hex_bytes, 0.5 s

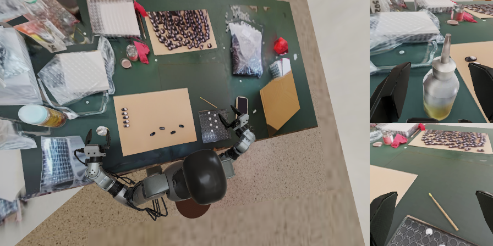R 425 695 144, -52 26 81, 85 4 53, 82. L -171 760 33, 3 15 99, 100 -2 -3, 61. Camera 847, 28 95 10, 96 -28 0

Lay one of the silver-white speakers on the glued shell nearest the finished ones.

80080080080080080000082A8026EC8097F28003F0
